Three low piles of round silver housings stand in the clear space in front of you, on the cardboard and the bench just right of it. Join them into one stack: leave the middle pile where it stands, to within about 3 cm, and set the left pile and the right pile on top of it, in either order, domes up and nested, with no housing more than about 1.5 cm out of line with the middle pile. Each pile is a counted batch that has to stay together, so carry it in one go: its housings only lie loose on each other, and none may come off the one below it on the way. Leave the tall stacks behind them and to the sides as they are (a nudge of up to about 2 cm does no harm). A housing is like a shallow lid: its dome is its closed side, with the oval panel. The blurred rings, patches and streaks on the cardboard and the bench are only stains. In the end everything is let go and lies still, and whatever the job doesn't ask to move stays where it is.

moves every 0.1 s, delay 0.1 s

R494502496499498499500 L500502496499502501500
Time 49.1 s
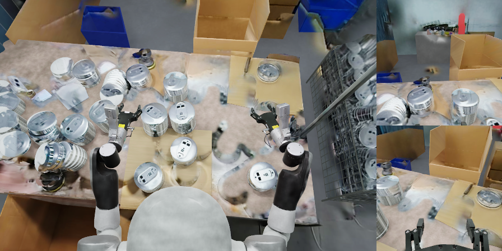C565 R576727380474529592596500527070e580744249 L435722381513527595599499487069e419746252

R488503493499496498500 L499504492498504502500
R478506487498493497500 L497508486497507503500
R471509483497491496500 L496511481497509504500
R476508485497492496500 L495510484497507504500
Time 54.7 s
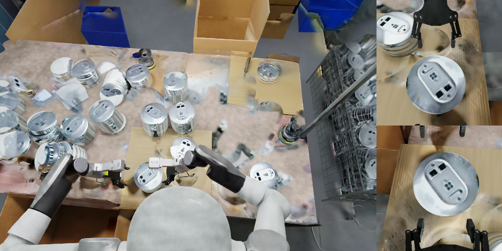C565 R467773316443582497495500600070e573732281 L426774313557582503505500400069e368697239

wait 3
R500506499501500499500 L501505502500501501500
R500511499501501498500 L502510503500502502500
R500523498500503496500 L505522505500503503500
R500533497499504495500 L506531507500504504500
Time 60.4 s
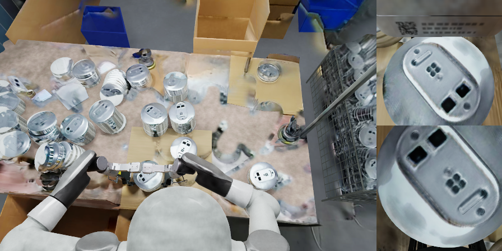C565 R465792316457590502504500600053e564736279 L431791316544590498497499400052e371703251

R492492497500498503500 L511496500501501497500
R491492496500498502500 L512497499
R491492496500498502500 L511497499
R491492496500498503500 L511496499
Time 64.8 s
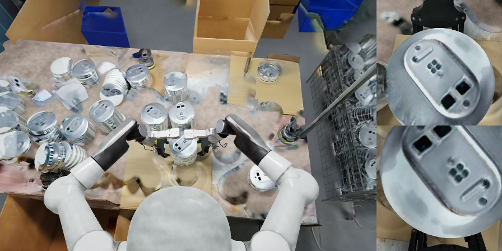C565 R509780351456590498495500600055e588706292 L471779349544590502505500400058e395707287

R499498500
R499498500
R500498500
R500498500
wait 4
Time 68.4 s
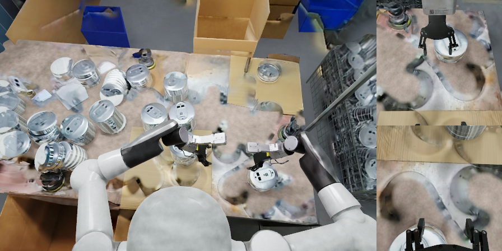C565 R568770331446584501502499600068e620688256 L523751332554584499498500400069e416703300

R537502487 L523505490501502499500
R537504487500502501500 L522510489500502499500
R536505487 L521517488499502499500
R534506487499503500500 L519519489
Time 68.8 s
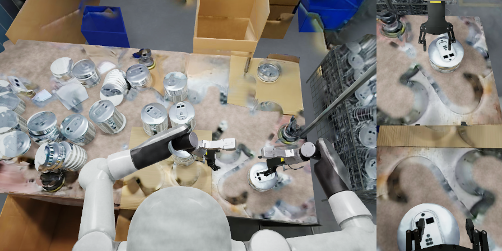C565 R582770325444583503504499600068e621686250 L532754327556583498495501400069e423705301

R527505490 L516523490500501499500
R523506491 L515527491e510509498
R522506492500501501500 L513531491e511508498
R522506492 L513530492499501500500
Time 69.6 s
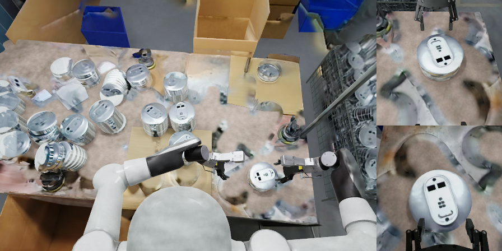C565 R600774319443582504506499600068e622685247 L544775322558582497494500400069e432714298

R511505496 L509520495
R508504496 L507516496
R507504497 L508514497
R507505497 L508513496
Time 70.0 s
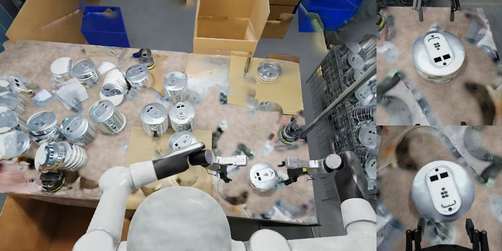C565 R604775317443582504507499600068e622685247 L548782320558582496494500400069e437717296

R506504498 L506511496
R504503498 L505510497
R504503498 L504508498
R503503498 L504507498
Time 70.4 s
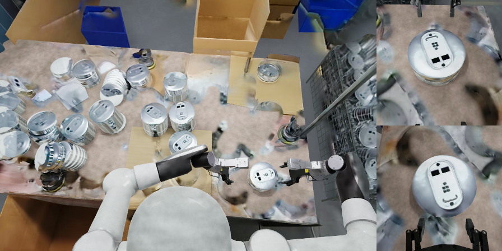C565 R607776316443582504507500600068e622685247 L550786319558582496494500400069e440719295

R503503498 L504508498
R503503498 L504508498
R502503498 L502505499
R501502499 L501503499
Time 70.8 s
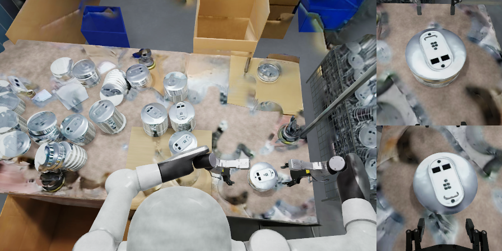C565 R608777316443582504507500600068e622686248 L552788318558582496494500400069e442720295

hold
hold
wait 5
R500504501 L499502500
R499509502500499499500 L498504499500499502500
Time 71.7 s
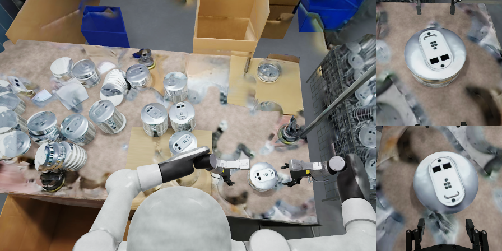C565 R608778316443582504507500600068e622686248 L552789318557582496493500400069e442720294

R498520504500497496500 L494509498500497504500
R498528505500495495500 L493512497500496505500
R496530504500495495500 L493514496500496505500
R497528503500496495500 L494512496500496505500
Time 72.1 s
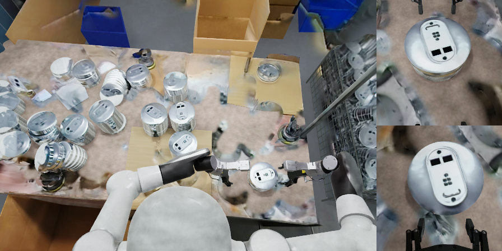C565 R608786317448585502502499600068e621689252 L549793318553585499498500400069e442721293

R497523502499497497500 L495510496500497504500
R498515501499498498500 L498506497
R499512501 L498505498
R499511501 L497505499
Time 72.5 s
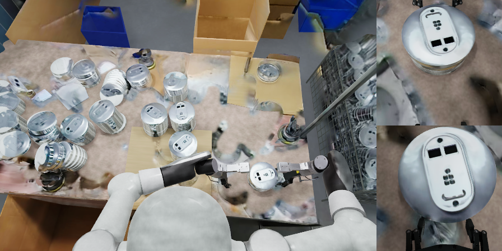C565 R607794318451587499498500600068e619693256 L548796317549587501501500400069e443723292

R499511500 L496505499
R499509500 L497504500
R500508500 L499505500
R499507500 L500506500
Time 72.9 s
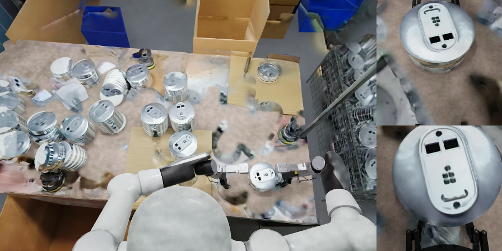C565 R607798318452587499498500600068e618695258 L547798317549587501501500400069e443723291

R499506500 L500505499
R500506500 L500504499
R501506500 L500505500e502497502
R500504500 L500504500e502497503
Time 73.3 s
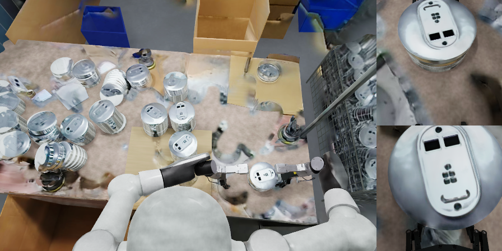C565 R606800318451587499498500600068e617696259 L547800316549587501501500400069e443724291

R500504499 L498503501
R500504498 L497503501
R500504498 L497503501
R500504498 L497502501
R500504498 L497502501
R500504498 L497503501
R500504498 L497503501
R500504498 L497502501
R500504498 L497502501
R500504498 L497502501
R500504498 L497502501
R500504498 L497502501
R498501498500500496492 L498501501500499504493
R496499498500500493492 L499499501500499507493
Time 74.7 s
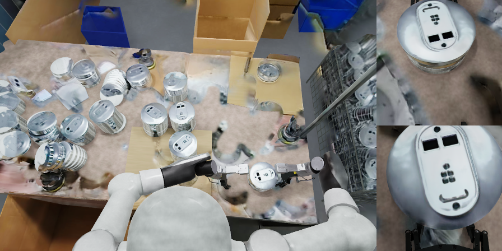C565 R606800319452588499498500600070e617696259 L548800316549587501501500400068e444723292

R495499498500500496493 L499499502500500505495
R494500498 L499500503
R497500499 L499500502
R496500499
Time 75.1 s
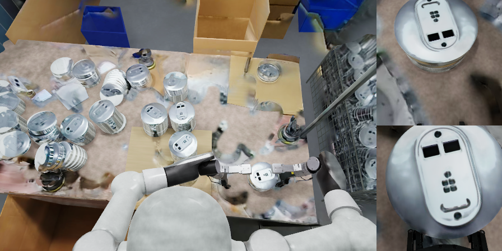C565 R605800318456590499498500600063e619694257 L548800316544590500501500400063e446722292

R495500500
R495500500 L499500502
R494500500
R493500500
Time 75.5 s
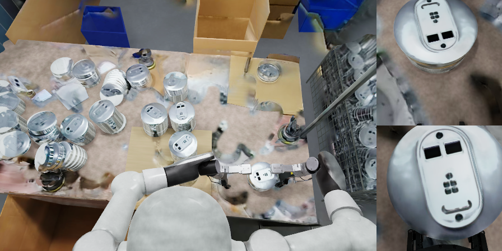C565 R604800318457590499498500600063e619694256 L548800316544590500501500400063e446722292

R493500500
R492500500
R492500500 Le501495504
R492500500 Le501495504
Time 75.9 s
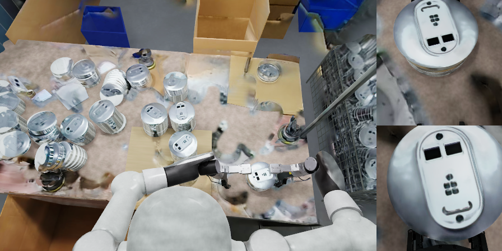C565 R602800318457590499499500600063e619693256 L548800316544590501502500400063e446721293

R492500499
R491500499
R491500499
R492500500
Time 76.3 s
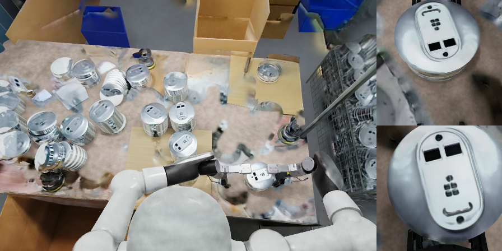C565 R600800318457590499499500600063e619693256 L548800317544590501501500400063e446720293

R492500500
R491500500
R491500500
R491500499
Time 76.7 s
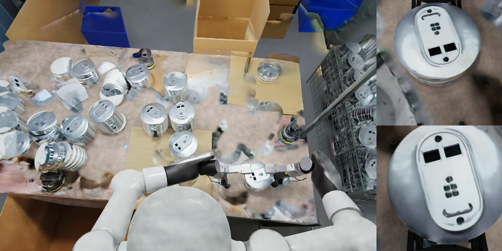C565 R598800318457590499499500600063e619693255 L548800317544590501502500400063e446720294

R491500499
R491500499
R492500499
R492500499
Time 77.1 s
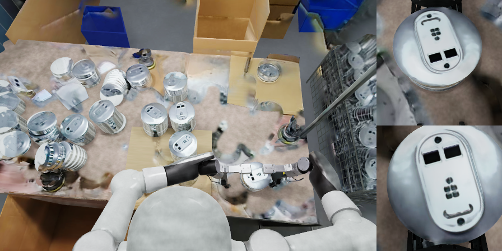C565 R595800318457590499499500600063e619693255 L548800317544590501502500400063e446720294

R491500499
R491500499
R492500500
R492500500
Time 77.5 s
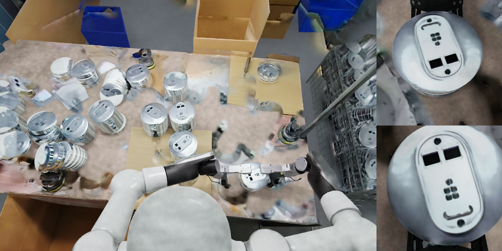C565 R593800318457590499499500600063e619692255 L547800317544590501502500400063e446720294

R491500499 Le501495503
R490500499 Le501495503
R491500499
R492500499
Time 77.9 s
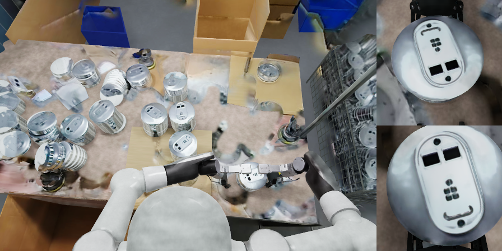C565 R590800318457590499499500600063e619692255 L548800317544590501501500400063e446719294

R492500499
R492500499
R492500500
R491500499
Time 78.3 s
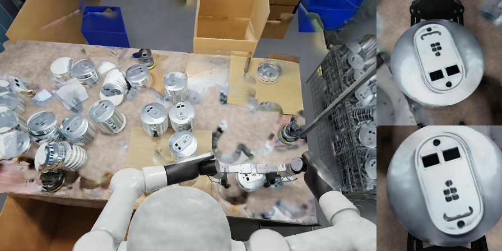C565 R588800318457590499499500600063e619692255 L548800317544590501502500400063e446719294

R490500499
R490500499
R491500500
R491500500
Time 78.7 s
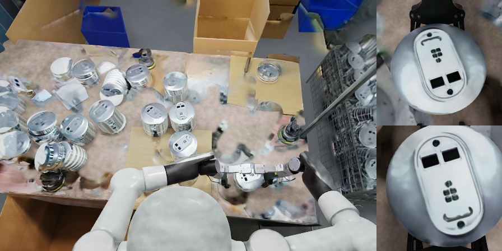C565 R586800318457590499499500600063e619692255 L548800317544590501502500400063e446719294

R491500500
R491500499
R491500499
R491500499
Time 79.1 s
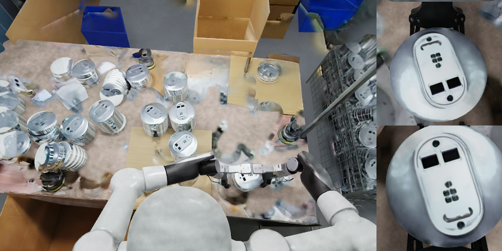C565 R583800318457590500499500600063e619692255 L548800317544590501502500400063e446719294

R493500500
R494500500
R495500500
R495500500
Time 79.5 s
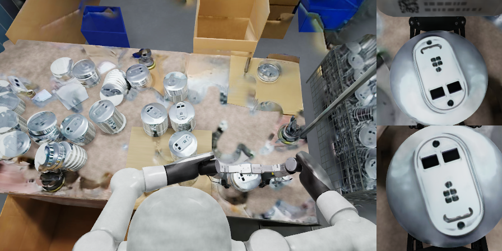C565 R582800318457590499499500600063e619692255 L548800317544590501502500400063e446719294

R496500500
R496500500
R497500500
hold
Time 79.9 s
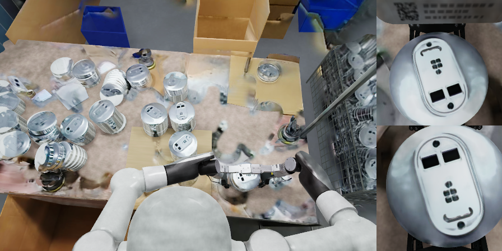C565 R581800318456590499498500600063e619693255 L548800317544590501502500400063e446719294

hold
hold
R502501500 L503500500
R504501500 L505501500
R501501500500500501491 L505500499500500499492
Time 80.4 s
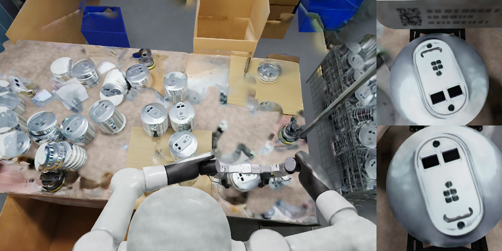C565 R581800318456590499498500600063e619693255 L548800317544590501502500400063e447719294

R498501500500500502491 L505499498500500498492
R496500500500500501490 L506498497500501498491
R494497499500500502493 L508496496500501498494
R494497499500499502492 L508495496500501498493
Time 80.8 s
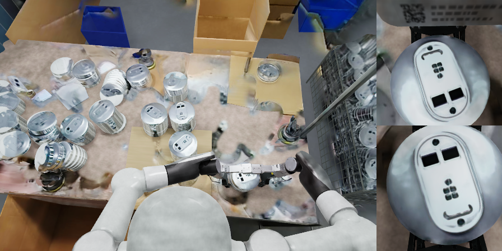C565 R581800318455590499498500600058e619693255 L548800317544590501502500400058e447719294

R493497499500499502492 L508495496500501497493
R493496500 L508494496
R493495500 L508493496
R493493500 L508491496500501498504
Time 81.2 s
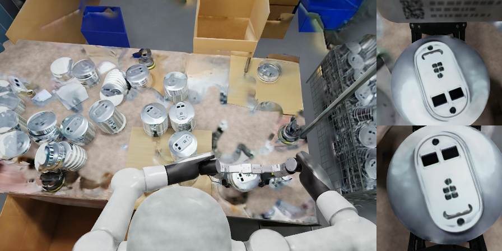C565 R582799317455590499498500600056e619692255 L548800317545590501502500400057e447719294

R492491500500499502504 L508489497
R493487501 L509484498
R493484502 L510480498500501497500
R495480502 L511473499500501496500
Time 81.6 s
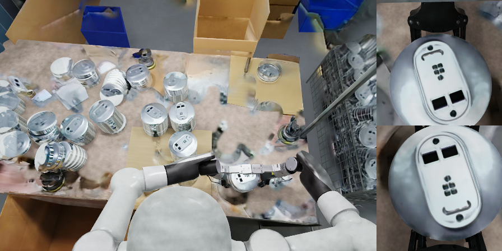C565 R581797317455589498498501600055e620691254 L547799316543590501502500400054e446718295

R495477502 L511469499500501496500
R495484503 L512476500500501496500
R495492503 L512484500501501496500
R495496501 L511488498500501496500
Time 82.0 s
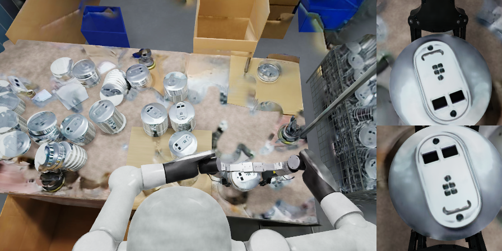C565 R581791317455589498498501600054e621689252 L547793316543590501502500400054e445717296

R495496501 L511489498500501496500
R495496501 L512489498500501496500
R495496501 L512489498500501496500
R495497501 L512489498500501496500
R495497501 L511489498500501496500
R495497501 L511489498500501496500
R495497501 L512489498500501496500
R495497501 L512489498500501497500
R495497501 L512489498500501497500
R495497501 L512489498500501496500
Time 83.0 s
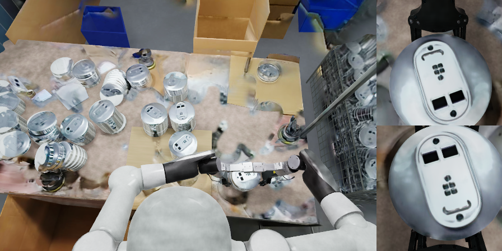C565 R581791317455589498498501600054e621689252 L547793316543590501502500400054e445717296

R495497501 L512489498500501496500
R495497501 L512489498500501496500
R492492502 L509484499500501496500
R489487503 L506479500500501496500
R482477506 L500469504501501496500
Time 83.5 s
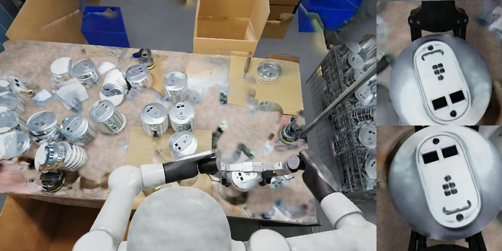C565 R581791317455589498498501600054e621689252 L547793316543590500502499400054e445717296

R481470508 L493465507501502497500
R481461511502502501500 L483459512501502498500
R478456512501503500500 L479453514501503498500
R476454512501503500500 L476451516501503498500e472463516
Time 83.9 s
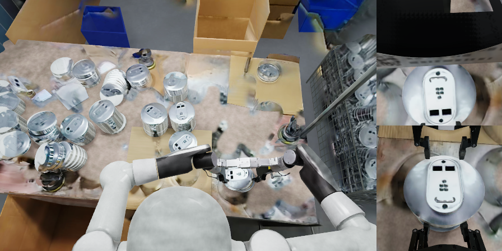C565 R571778319453588498498501600050e621687251 L542779318545589499499499400051e437710300

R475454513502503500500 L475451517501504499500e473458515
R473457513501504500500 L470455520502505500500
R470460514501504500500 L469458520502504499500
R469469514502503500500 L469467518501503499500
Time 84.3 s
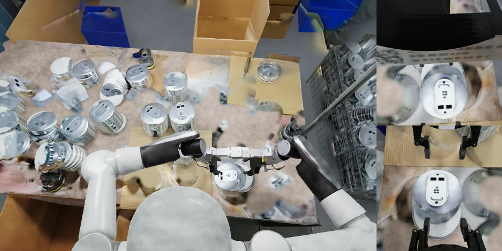C565 R559761323453588500504502600050e621685252 L531762324546589496493499400051e426696305

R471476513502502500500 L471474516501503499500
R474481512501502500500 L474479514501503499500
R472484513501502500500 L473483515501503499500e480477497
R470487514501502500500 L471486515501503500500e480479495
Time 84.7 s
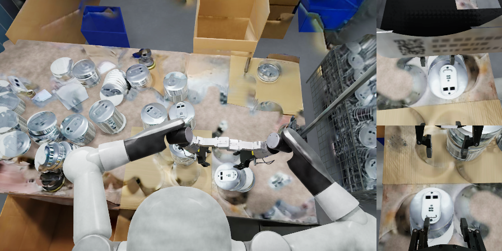C565 R547753328454589502507501600050e619686259 L519753330546588494489499401051e417687305

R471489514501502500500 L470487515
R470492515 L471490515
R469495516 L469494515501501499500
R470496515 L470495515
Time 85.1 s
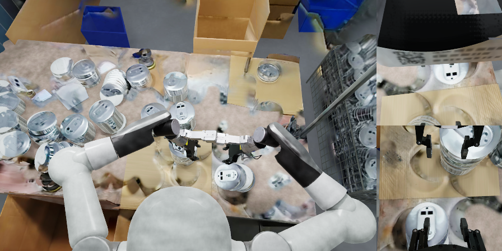C565 R535750333454589504509501600050e615689269 L506750336546589493487499401051e409681303

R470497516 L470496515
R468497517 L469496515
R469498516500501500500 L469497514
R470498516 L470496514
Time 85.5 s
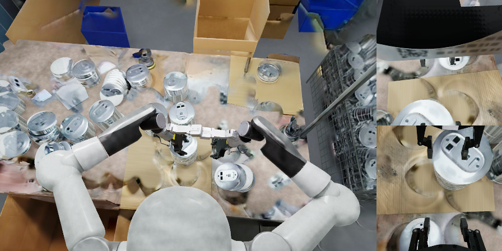C565 R522749338454589504509501600050e607691279 L493750342546589493486499401051e402679299

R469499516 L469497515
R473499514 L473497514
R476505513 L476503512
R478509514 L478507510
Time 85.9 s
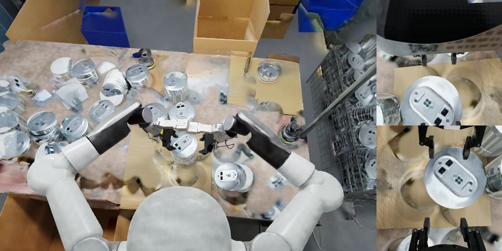C565 R510749344454588504509501600050e599693288 L481750348546589493487499401051e397678297

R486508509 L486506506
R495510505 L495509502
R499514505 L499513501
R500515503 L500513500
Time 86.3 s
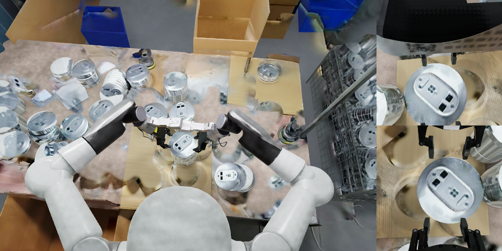C565 R504752346454588504509500600050e594695292 L476753350546589494487500401051e396679296

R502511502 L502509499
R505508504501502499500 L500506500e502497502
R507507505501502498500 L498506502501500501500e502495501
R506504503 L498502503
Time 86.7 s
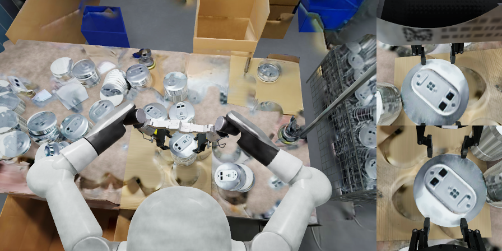C565 R504757347454589505510500600050e594697292 L474759351546589494487499401051e396680296

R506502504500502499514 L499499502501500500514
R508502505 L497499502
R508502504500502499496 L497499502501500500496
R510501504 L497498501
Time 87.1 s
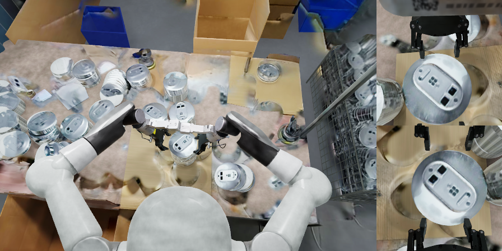C565 R505758347455589505511500599061e594697291 L472760352545589495488500401062e396679296

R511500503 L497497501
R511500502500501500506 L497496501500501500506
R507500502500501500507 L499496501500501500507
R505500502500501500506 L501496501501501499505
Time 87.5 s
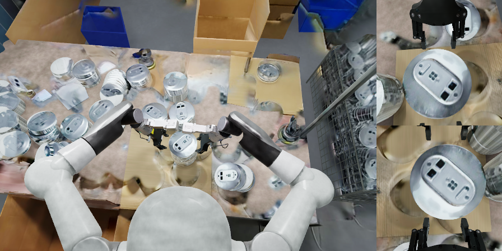C565 R507758347456589505511500599054e595697291 L470760352544590495489500401056e396679295

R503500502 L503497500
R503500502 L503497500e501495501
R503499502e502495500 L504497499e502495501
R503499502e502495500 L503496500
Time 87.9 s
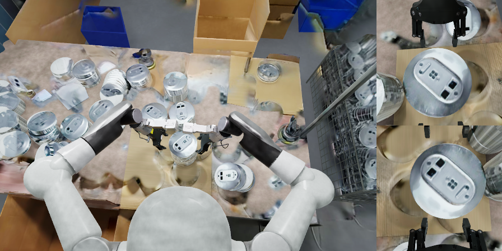C565 R508759347455589505511500599058e595697290 L470760352544590495488500401059e396679295

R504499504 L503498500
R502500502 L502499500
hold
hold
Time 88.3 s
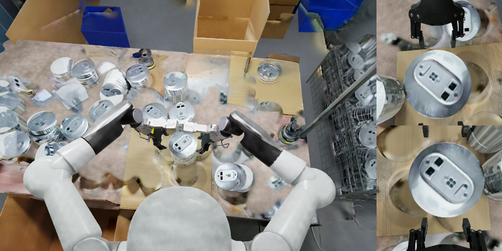C565 R508758348456589505512500599058e596696290 L471759352544589495488500401059e396678295

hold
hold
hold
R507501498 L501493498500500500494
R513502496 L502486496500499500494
